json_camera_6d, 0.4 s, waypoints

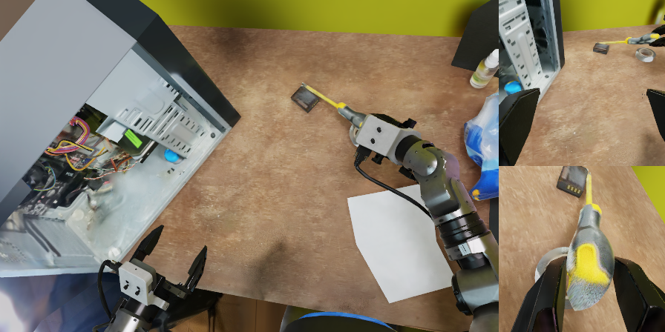R 219 -74 807, -40 -44 80, 41 -87 -27, 31. L -113 124 718, 45 -82 36, 88 35 -33, 82. Camera 866, -24 -20 -95
{"right": {"position": [0.219, -0.074, 0.807], "rotation": [-0.817, -0.222, -0.533, 0.412, -0.870, -0.270], "gripper": 0.031}, "left": {"position": [-0.113, 0.124, 0.718], "rotation": [-0.144, -0.463, -0.875, 0.879, 0.345, -0.328], "gripper": 0.082}}

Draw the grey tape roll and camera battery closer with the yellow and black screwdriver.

{"right": {"position": [0.221, -0.069, 0.809], "rotation": [-0.816, -0.199, -0.542, 0.375, -0.896, -0.236], "gripper": 0.000}, "left": {"position": [-0.113, 0.124, 0.718], "rotation": [-0.144, -0.463, -0.875, 0.880, 0.345, -0.327], "gripper": 0.082}}
